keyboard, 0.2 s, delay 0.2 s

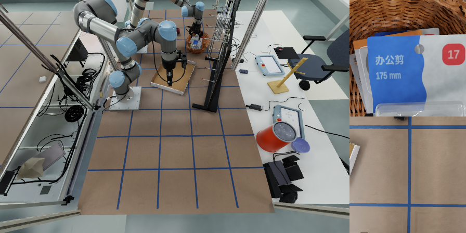R -35 640 608, 0 100 0, 2 0 -100, 88. L 207 892 1429, -2 100 5, -92 -3 39, 82. Camera 997, -1 87 48, 100 1 0

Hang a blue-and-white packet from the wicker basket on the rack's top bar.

L> x40
